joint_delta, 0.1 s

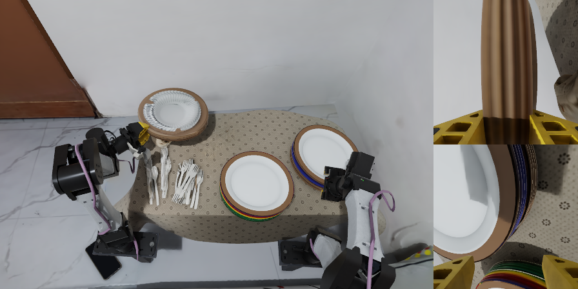R joints -21 55 38 -47 -11 77, 218 -359 115, 45 2 -89, -89 10 -45, 54. L joints 20 104 30 63 66 99, 381 288 138, 69 -72 -8, -7 4 -100, 29. Camera -159 19 965, 51 1 -86, 5 -100 2

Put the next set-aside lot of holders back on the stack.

R491512515528526528501 L500500500500500500471
